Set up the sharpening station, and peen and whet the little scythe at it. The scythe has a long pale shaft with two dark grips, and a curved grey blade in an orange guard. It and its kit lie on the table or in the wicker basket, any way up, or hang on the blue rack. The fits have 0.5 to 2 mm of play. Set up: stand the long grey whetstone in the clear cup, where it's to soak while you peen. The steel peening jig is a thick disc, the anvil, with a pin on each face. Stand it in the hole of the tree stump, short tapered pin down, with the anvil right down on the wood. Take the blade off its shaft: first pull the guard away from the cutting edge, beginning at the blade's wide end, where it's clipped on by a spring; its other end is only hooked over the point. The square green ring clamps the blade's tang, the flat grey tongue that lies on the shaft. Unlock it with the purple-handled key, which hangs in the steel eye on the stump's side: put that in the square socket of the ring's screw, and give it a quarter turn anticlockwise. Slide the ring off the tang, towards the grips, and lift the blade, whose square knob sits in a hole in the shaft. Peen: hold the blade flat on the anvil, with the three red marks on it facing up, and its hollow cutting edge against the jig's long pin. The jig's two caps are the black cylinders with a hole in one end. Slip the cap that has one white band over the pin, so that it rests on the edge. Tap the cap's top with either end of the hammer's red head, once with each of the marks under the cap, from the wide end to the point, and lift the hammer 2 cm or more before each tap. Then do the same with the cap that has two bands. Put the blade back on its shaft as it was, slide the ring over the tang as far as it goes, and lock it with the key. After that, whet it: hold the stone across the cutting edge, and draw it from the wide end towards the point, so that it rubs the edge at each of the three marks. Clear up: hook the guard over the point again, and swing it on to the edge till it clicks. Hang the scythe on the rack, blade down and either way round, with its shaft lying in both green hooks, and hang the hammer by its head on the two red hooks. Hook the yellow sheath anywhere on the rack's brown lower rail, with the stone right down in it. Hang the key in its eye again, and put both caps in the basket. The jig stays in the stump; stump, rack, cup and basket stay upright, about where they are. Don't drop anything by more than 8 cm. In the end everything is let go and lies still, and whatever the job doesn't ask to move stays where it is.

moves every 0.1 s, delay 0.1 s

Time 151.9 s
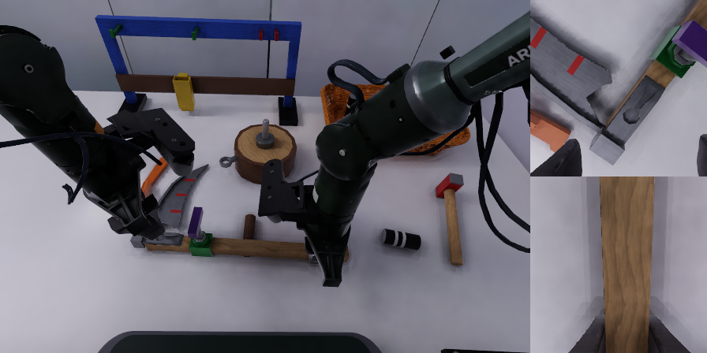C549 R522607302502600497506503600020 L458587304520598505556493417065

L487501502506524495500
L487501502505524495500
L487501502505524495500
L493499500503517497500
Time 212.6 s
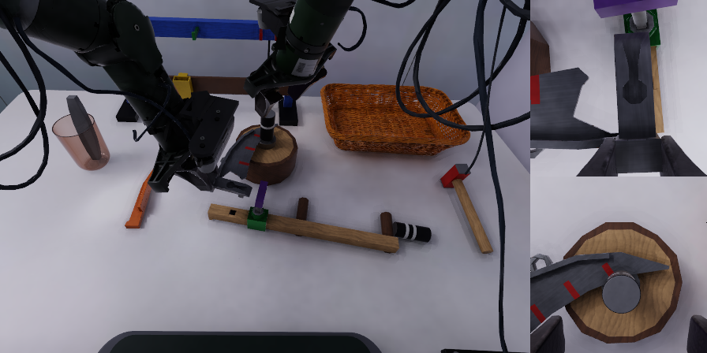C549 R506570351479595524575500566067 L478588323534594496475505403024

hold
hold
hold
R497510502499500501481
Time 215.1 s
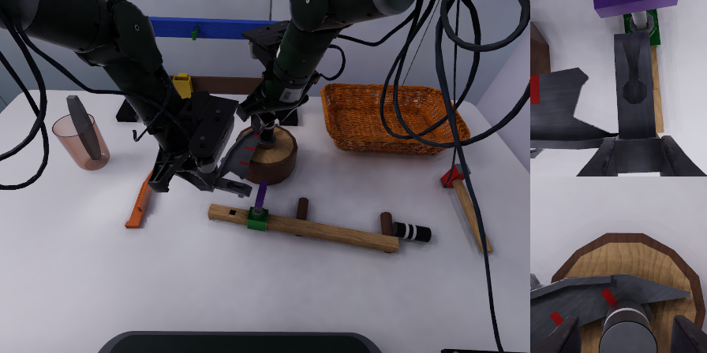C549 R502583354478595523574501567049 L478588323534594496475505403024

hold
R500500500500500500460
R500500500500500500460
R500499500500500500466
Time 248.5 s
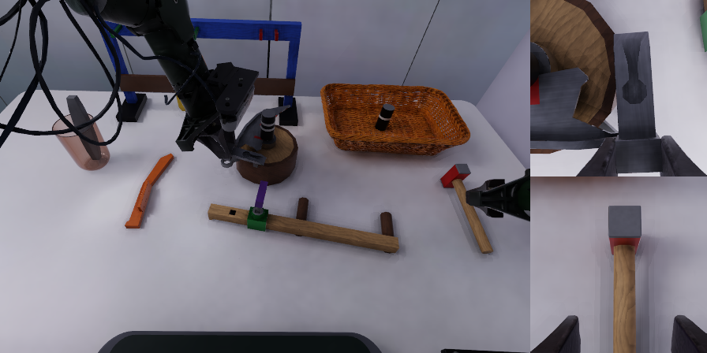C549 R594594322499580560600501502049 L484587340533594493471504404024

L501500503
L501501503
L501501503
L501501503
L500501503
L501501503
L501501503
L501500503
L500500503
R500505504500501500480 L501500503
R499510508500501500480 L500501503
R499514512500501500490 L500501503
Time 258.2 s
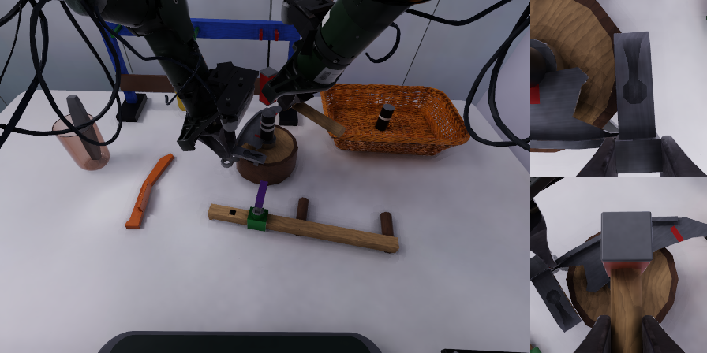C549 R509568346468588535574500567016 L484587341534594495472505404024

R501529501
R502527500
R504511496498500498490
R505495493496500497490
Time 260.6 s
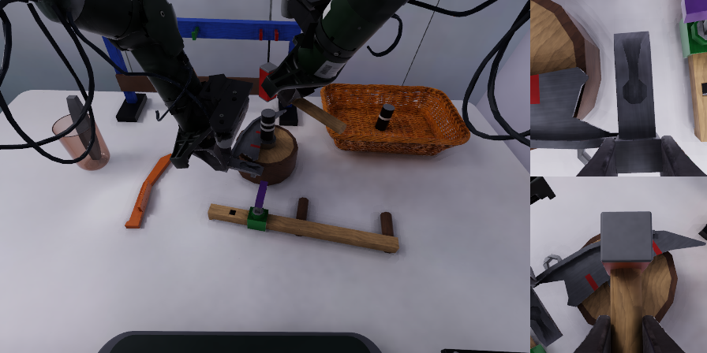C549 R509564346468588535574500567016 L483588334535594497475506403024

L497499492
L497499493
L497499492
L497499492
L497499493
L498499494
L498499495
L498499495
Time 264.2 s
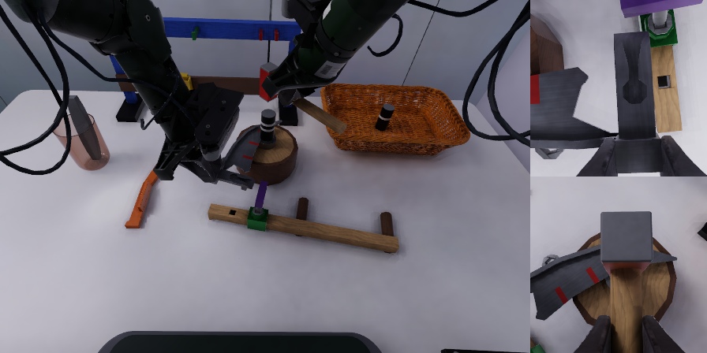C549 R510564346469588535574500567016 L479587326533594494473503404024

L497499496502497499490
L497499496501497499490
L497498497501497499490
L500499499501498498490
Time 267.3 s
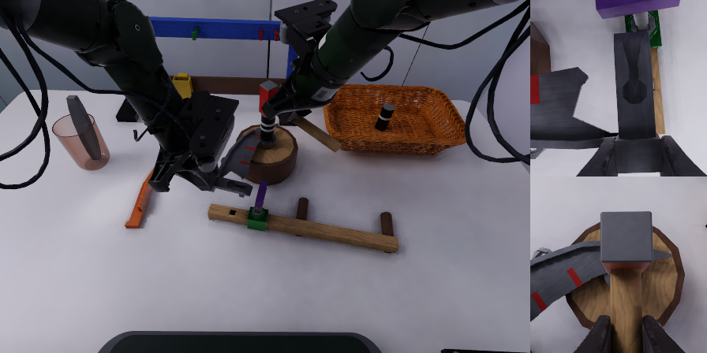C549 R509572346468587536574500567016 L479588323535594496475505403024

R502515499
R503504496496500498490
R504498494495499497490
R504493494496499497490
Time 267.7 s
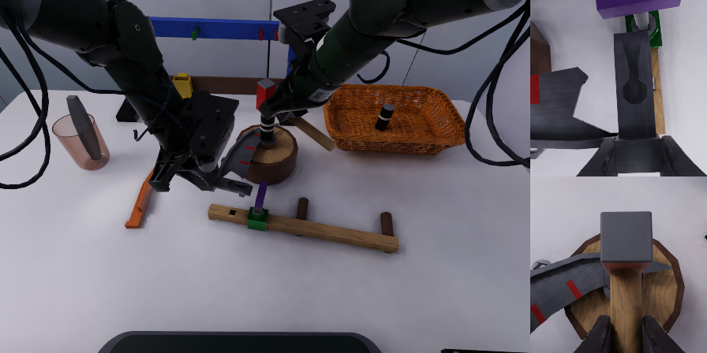C549 R508572347467586538574500567016 L479588323535594496475505403024

R504490496497500498490
R502487499
R501486502
R501487502
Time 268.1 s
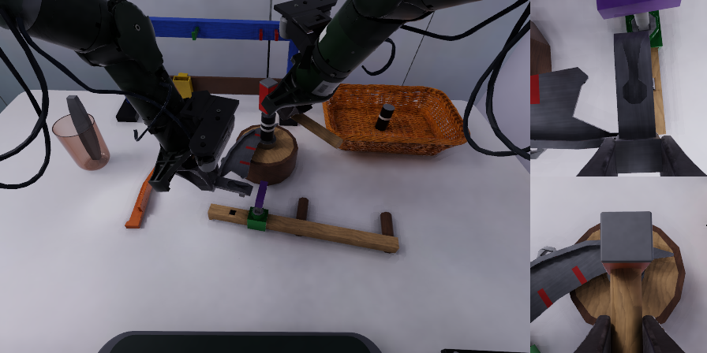C549 R510569345469589534574500567016 L479588323535594496475505403024

R501489502
R501490502
R500490502
R501491502
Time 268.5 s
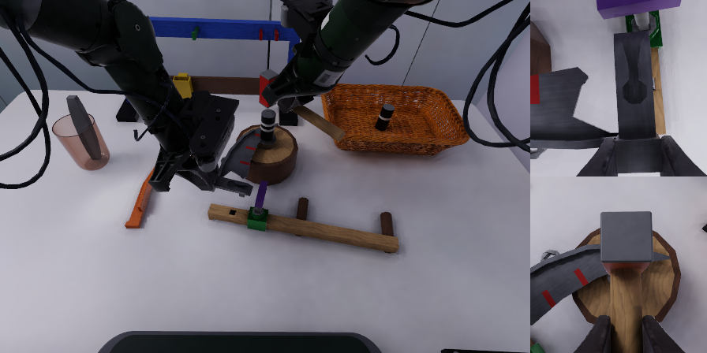C549 R510566345469589534574500567016 L479588323535594496475505403024

R500494502
R500496502
R500498502
R500498502
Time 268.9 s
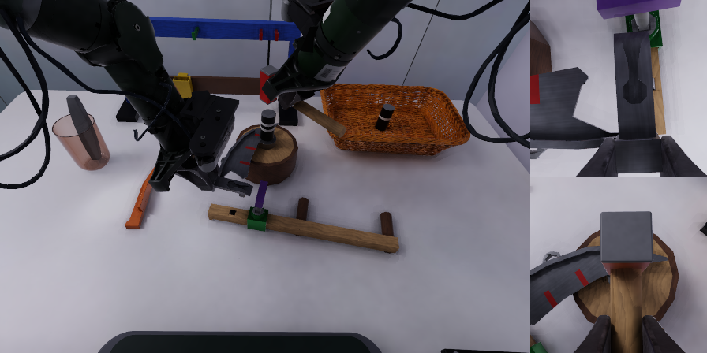C549 R510565346469589534574500567016 L479588323535594496475505403024

R500498502
R500498502
R500498501
R500499501
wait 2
R515500497505502499490
R530501495509504497490
R540507493511506495490
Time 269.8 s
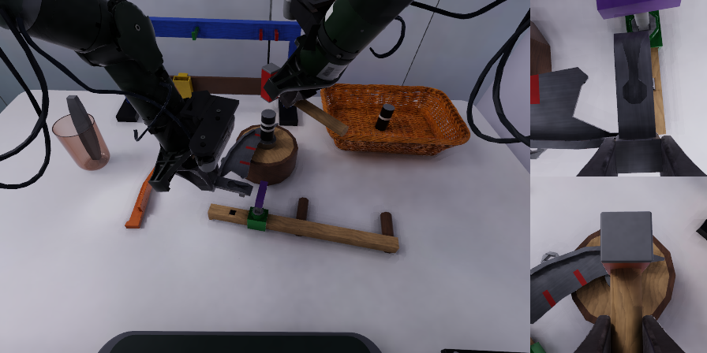C549 R512564345469588537575498567016 L479588323535594496475505403024

R543512494512507495490
R543515495511507495490
R542517495510506496490
R540518495508505496490
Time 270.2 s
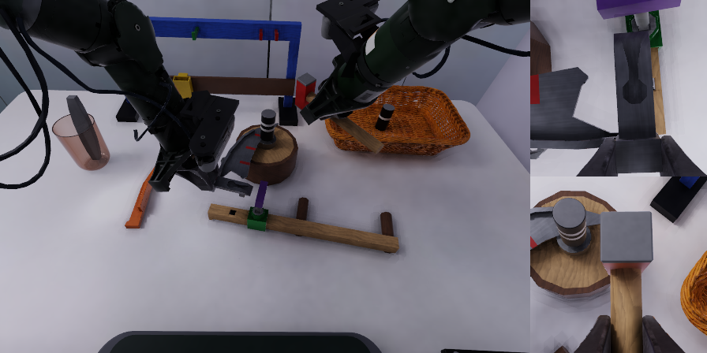C549 R526567342478585548579486560016 L479588323535594496475505403024

R539520494507505497490
R526514496505503498490
R525515496504503500490
R528517495504504500490
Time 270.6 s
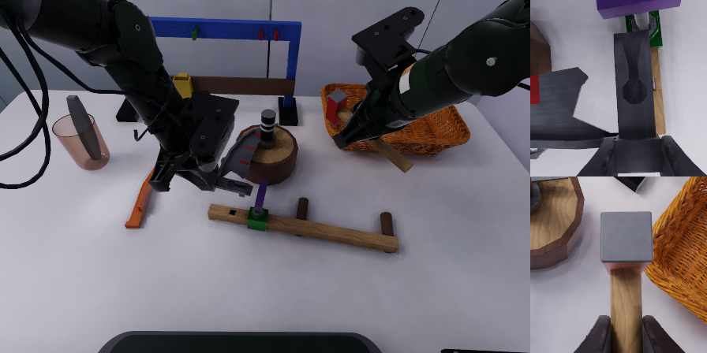C549 R538572340485582555581479555016 L479588323535594496475505403024

R535521493503505500490
R524516494502504500490
R524516494501504501490
R527518494501505503490
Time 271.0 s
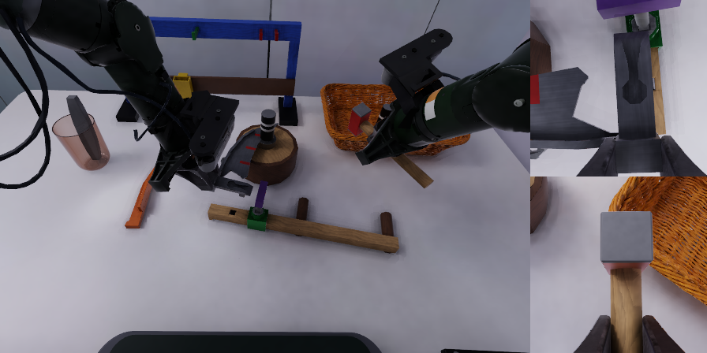C549 R548577338489581558584477550016 L479588323535594496475505403024

R534522492501506503490
R524518493500504502490
R524519492499505503490
R527522492498507505490
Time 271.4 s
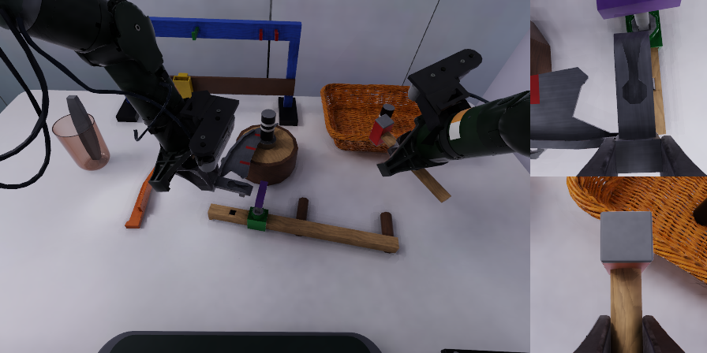C549 R557582336491580560587478543016 L479588323535594496475505403024

R533527490496509507490
R523523490496506506490
R522523489496507507490
R525524489496508509490
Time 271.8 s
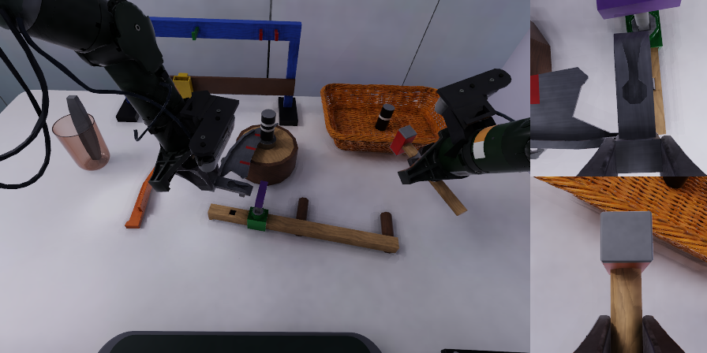C549 R568587335493580559592482535016 L479588323535594496475505403024

R528526488495510510490
R525527488495510511490
R519525488495508510490
R514522490496506509490
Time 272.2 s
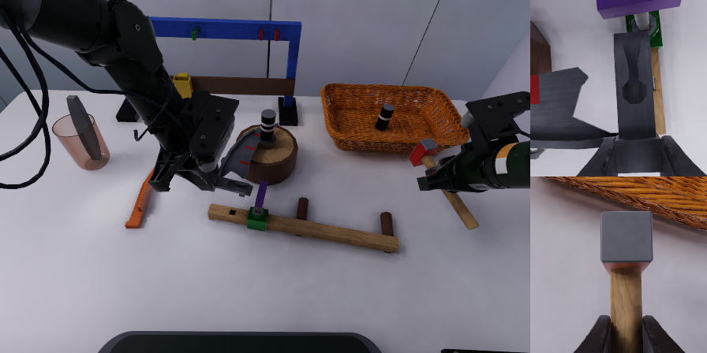C549 R577593333493581558597492524016 L479588323535594496475505403024

R507521491497504507490
R502521493498502506490
R499520494498501504490
R499517494499501503490
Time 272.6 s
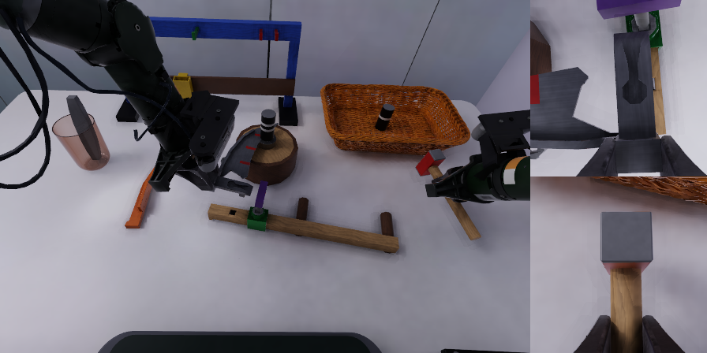C549 R581598332491582557598498519016 L479588323535594496475505403024

R498515494
R497514494
R496513494
R496512494
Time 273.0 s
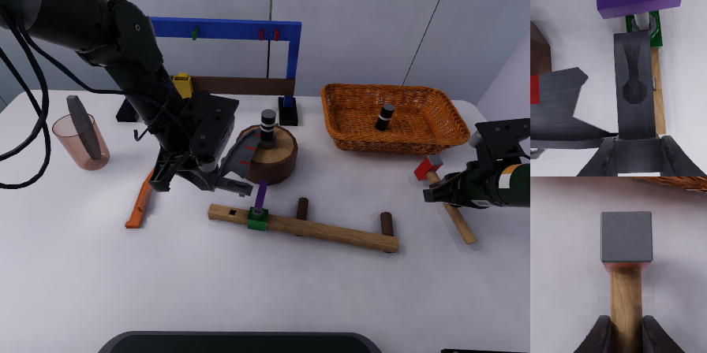C549 R582601332490582557598499519016 L479588323535594496475505403024

R496512494
R496512494
R496510494
R496508494
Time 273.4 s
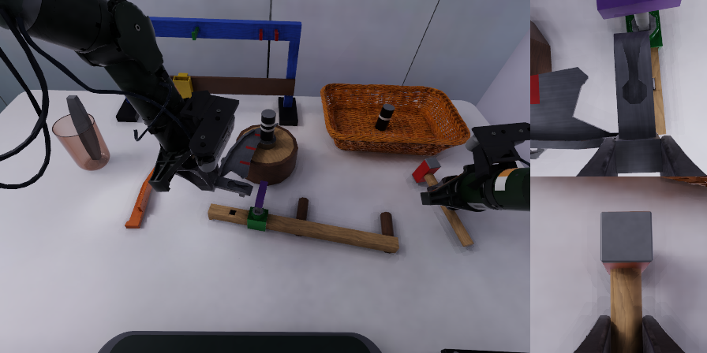C549 R582603332490582557598499519016 L479588323535594496475505403024

R496506493498500502514
R496506493498500502514
R497505494498500502511
R498505495
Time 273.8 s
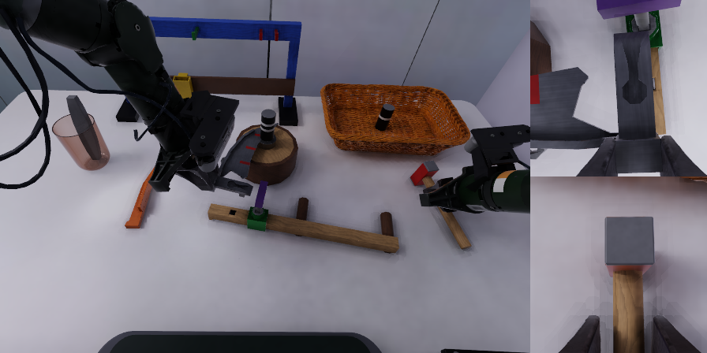C549 R581604331490582557598500519028 L479588323535594496475505403024

R499503496
R499502498
hold
hold
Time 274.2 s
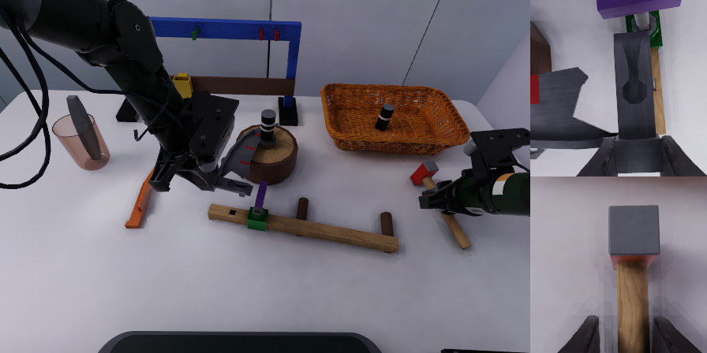C549 R581605330489582556598501518028 L479588323535594496475505403024

hold
hold
R502489493
R503479487
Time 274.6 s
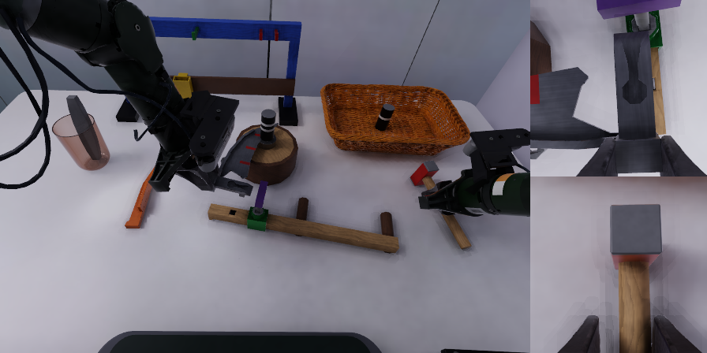C549 R580605330488582556598501518028 L479588323535594496475505403024

R499470484500498497540
R495466485500495495540
R482473494501490490525
R472479503501487487505
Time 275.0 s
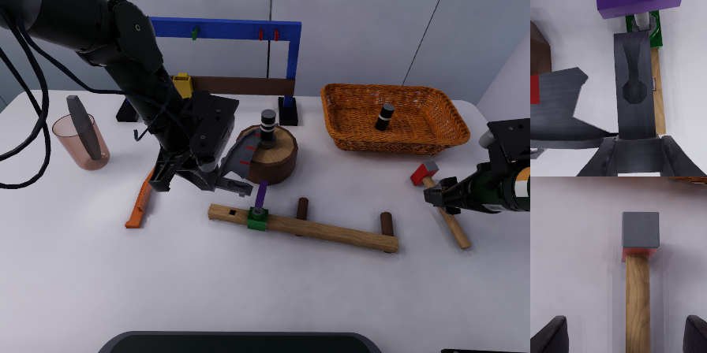C549 R579596326488582556598499522065 L479588323535594496475505403024

R464484510501485486500
R464484513502485486500
R473484514503489489500
R473483516503490490500
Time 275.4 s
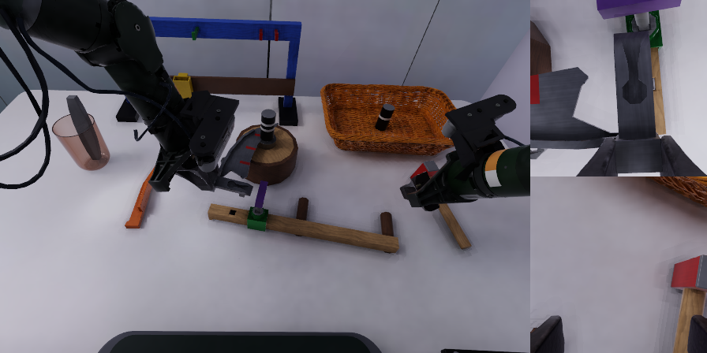C549 R567592328489584553591486539067 L479588323535594496475505403024

R470482517502491491500
R465480518502490490500
R463479518501492492500
R463480517500494494500
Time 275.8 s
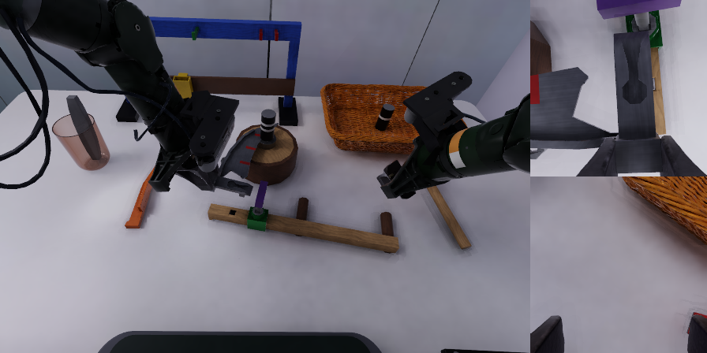C549 R557587332492584554583476550067 L479588323535594496475505403024

R462482516498494494500
R474489510498496496500
R473490509496497497500
R470489510495498498500
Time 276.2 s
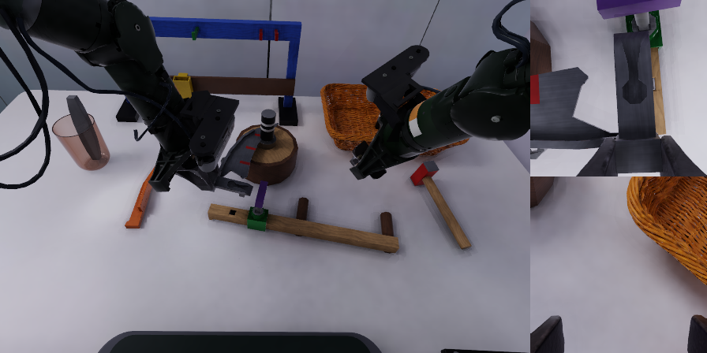C549 R546583337493585552579473556067 L479588323535594496475505403024

R462486513495497498500
R459484513494497499500
R459484513493497500500
R459484512491498501500
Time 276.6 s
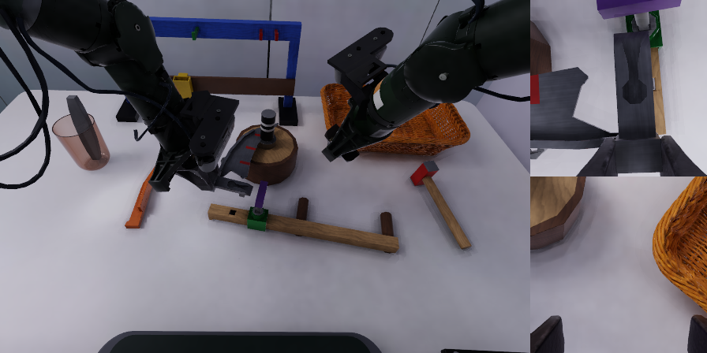C549 R535579342493588547577475559067 L479588323535594496475505403024

R458484511490498503500
R458484510490498504500
R460485509490497505500
R470489505492498504500
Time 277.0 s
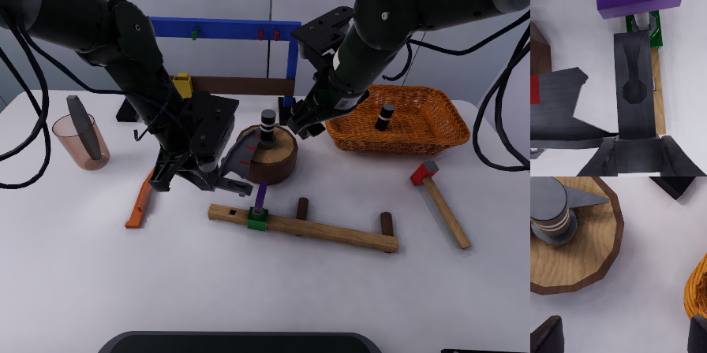C549 R522575347490592538577483562067 L479588323535594496475505403024

R474490503493497504500
R477490502494497504500
R477490503494497504500
R479490502495497504500
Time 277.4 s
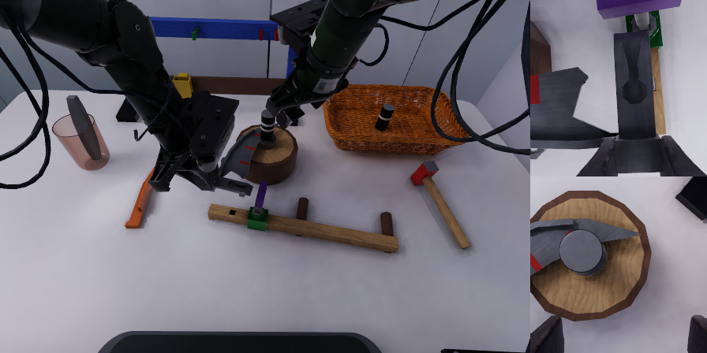C549 R514573349485594531577491563067 L479588323535594496475505403024

R482491501496497503500
R485492500497497503500
R486493500497497503500
R487493500498497503500
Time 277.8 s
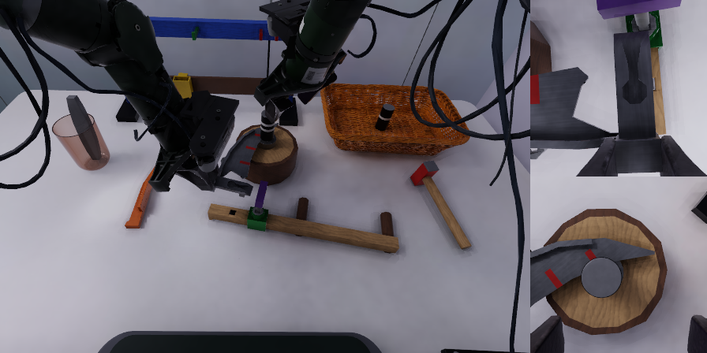C549 R510572350482595527576496565067 L479588323535594496475505403024

R487492500498497503500
R488492501498498502500
R491493500498498502500
R493494499
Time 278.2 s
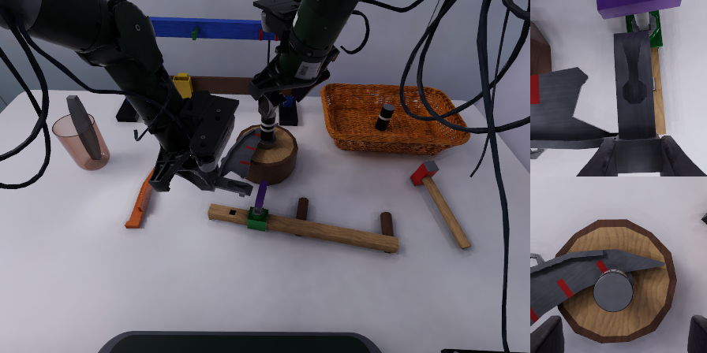C549 R507571351480595525575499566067 L479588323535594496475505403024

R495495498
R495495498
R496495498
R496495499
R497495499
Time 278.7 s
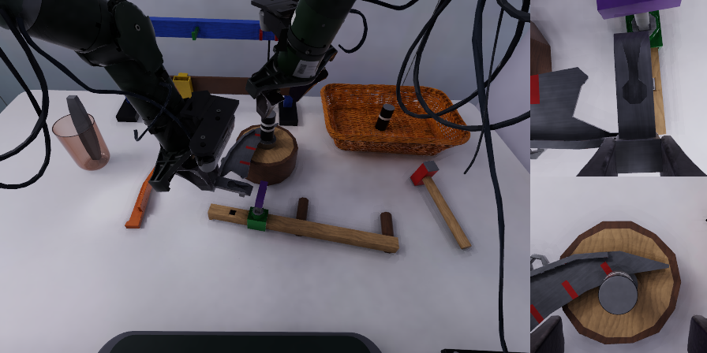C549 R506571351479595523575500566067 L479588323535594496475505403024

R497496499
R498498499
hold
hold
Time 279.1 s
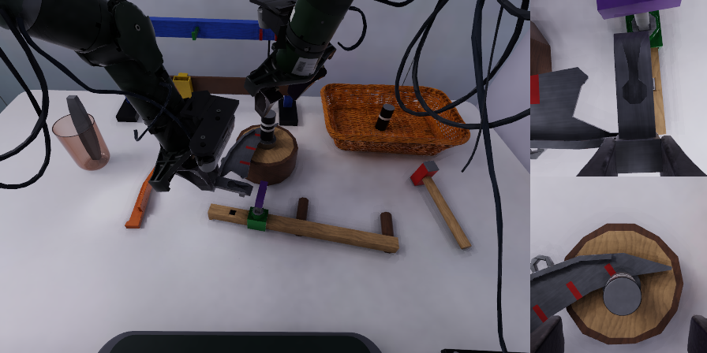C549 R506570351478595523575501567067 L479588323535594496475505403024

hold
hold
R498509502501500500481
R496518504501500500481
R495522505501500500490
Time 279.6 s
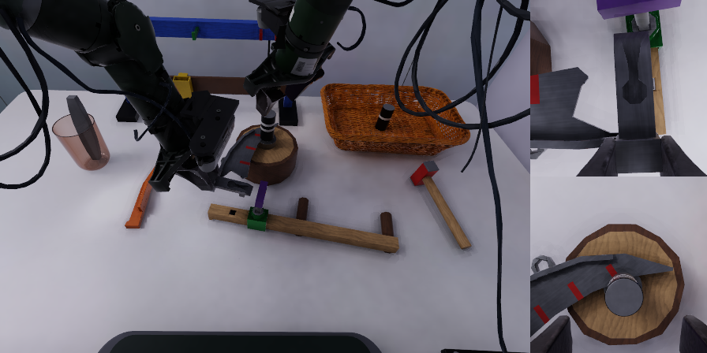C549 R505570351478595523574501567054 L479588323535594496475505403024

R496524505
R497522504
R497518504
R498514503
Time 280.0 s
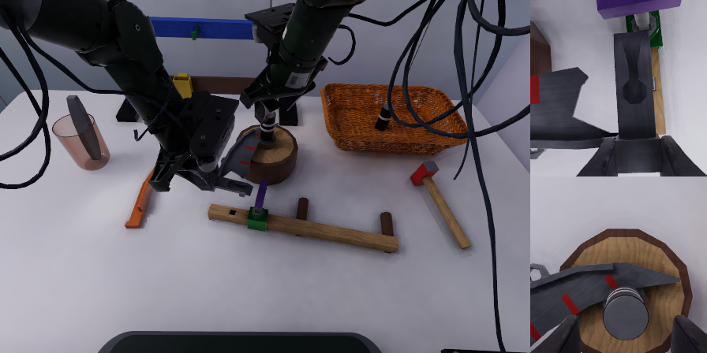C549 R504576352478595523574500567049 L479588323535594496475505403024

R498513502
R498513502
R498513502
R498514502
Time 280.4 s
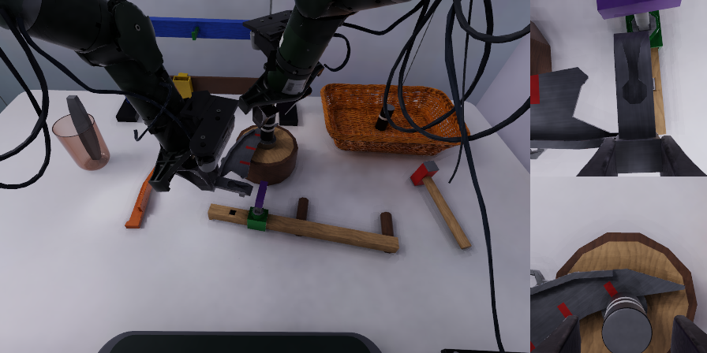C549 R503579353478595524574500567049 L479588323535594496475505403024

R499512502
R500509501
R500507500
R500505500
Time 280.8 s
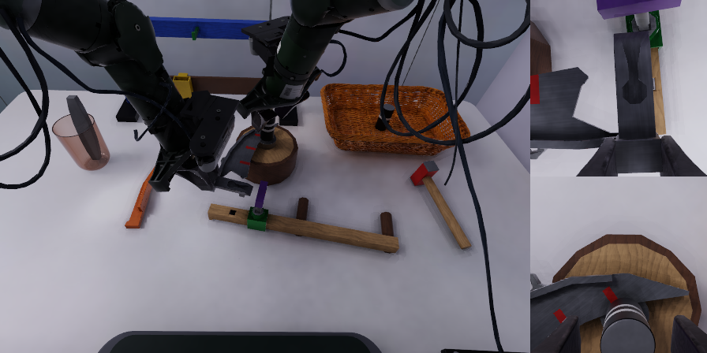C549 R503581354478595524574500567049 L479588323535594496475505403024

R501505500
R501505500
R500505500
R500503500
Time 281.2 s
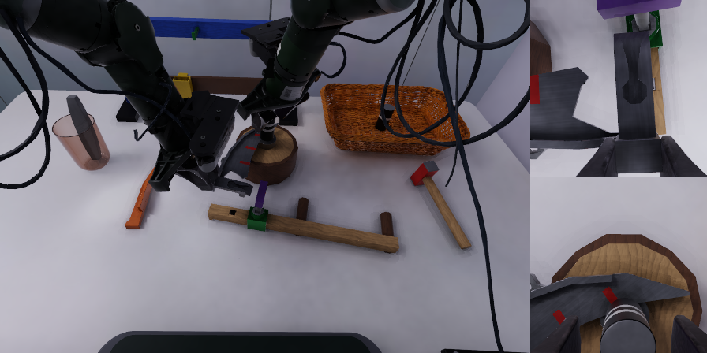C549 R503582354478595524574500567049 L479588323535594496475505403024

hold
hold
hold
R500500500500500500460
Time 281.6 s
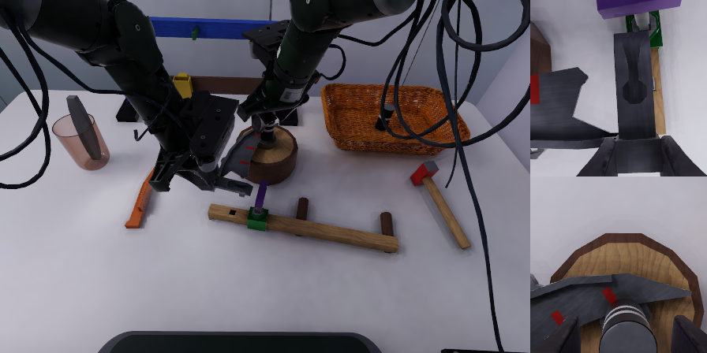C549 R503582354478595524574500567049 L479588323535594496475505403024

R500500500500500500460
R500500500500500500466
R500500500500500500475
R500500500500500500475
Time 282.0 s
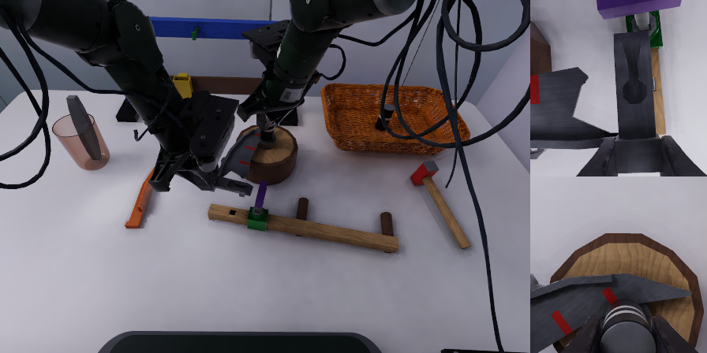C549 R503582354478595524574500567026 L479588323535594496475505403024

R500500500500500500475
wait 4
R500490500
R501480500
R501471499
R501464499
R500459499
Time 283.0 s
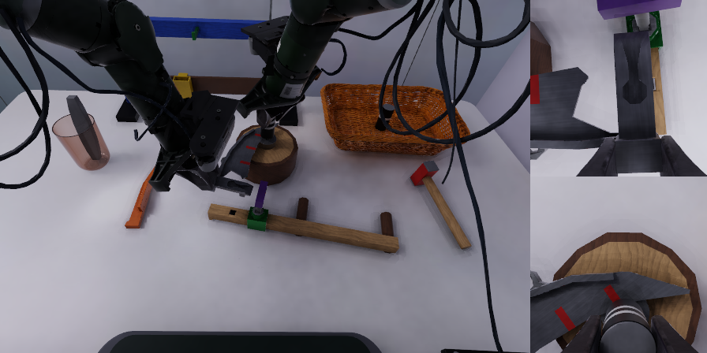C549 R503580353479595523574500567026 L479588324535594496475505403024

R500457499
R500468499
R500478500
R515483504501505500490
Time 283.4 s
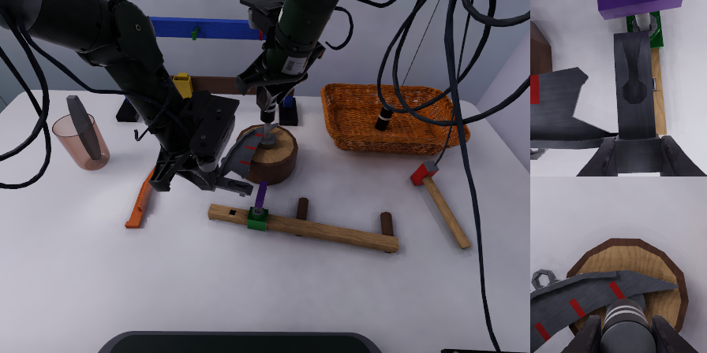C549 R502571353479595522574501567026 L479588324535594496475505403024

R530483509501510500490
R528483509501510500490
R536484511501512500490
R540486511501513500490
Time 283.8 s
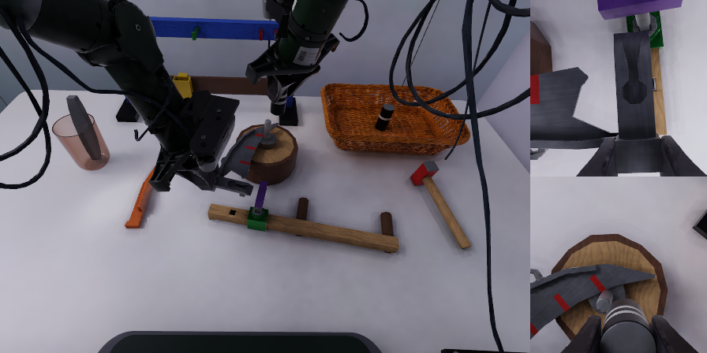C549 R508568355480595524579501562026 L479588324535594496475505403024

R545485511500515500490
R534487509500512500490
R534491509501512499490
R538495510501513499490
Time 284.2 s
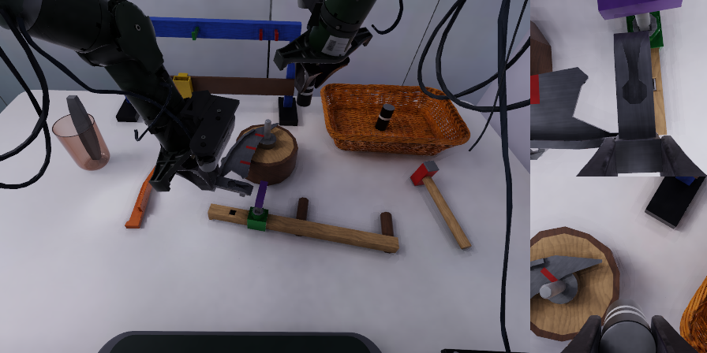C549 R519566359483595526586501550026 L479588324535594496475505403024

R543497511500515499490
R533495510501511500490
R533499511502511500490
R535504512503512500490
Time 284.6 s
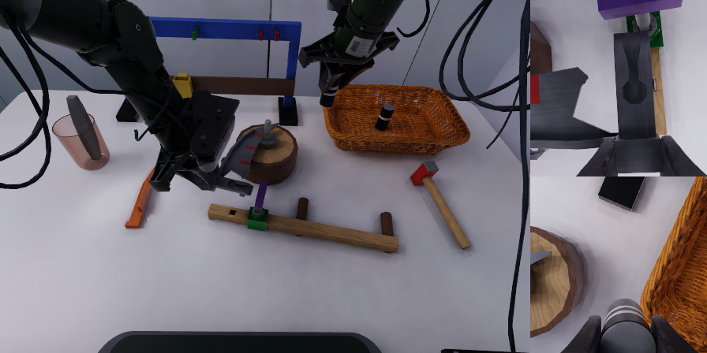C549 R530568361488596526592501538026 L479588324535594496475505403024

R539508514503514500490
R530503512503511500490
R529506512503510500490
R531512512503511500490
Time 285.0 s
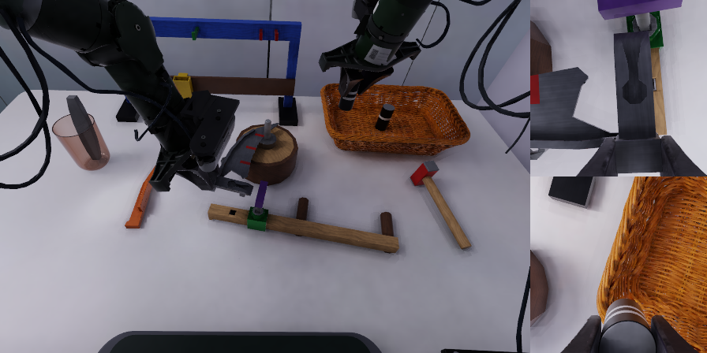C549 R540571364491595528596501527026 L479588324535594496475505403024

R535519513502512500490
R528515511501509500490
R527517510501509500490
R529519511501510500490
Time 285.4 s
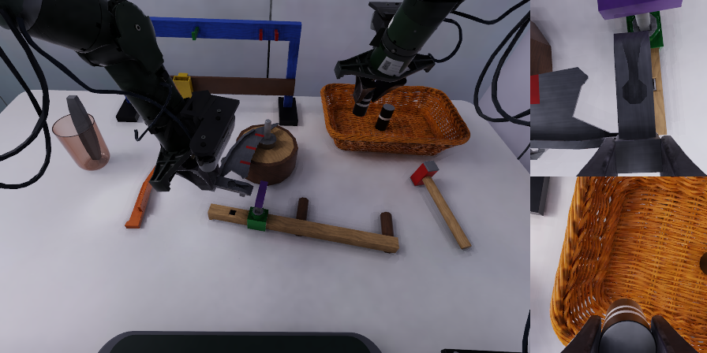C549 R549577366494595530599501517026 L479588324535594496475505403024

R530520511501511500490
R528523510501510499490
R522523508501507499490
R514516506502505499490
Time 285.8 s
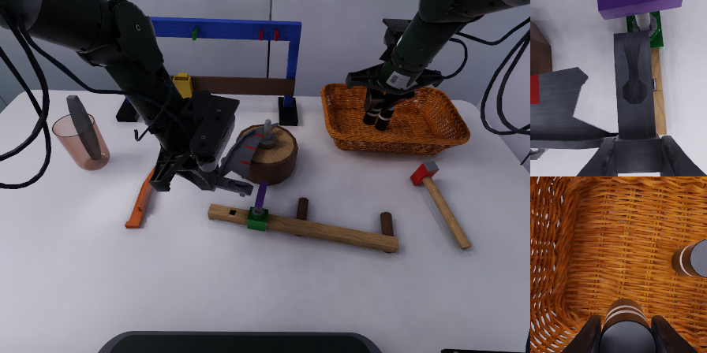C549 R557585369497595530600501507026 L479588324535594496475505403024

R509514505502503500490
R506512504
R505512504
R504511503
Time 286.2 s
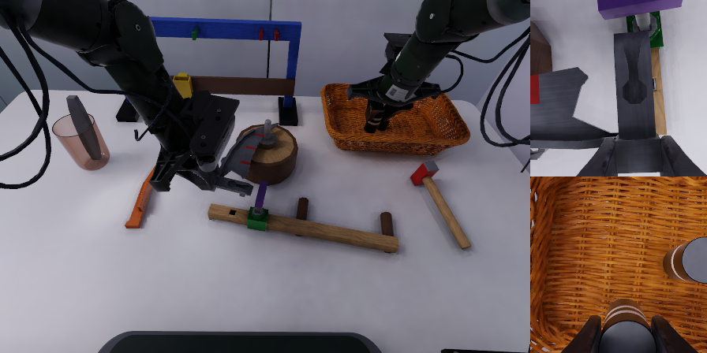C549 R559590369498595531600501505026 L479588324535594496475505403024

R504506503
R504504503
R504504503
R504505502
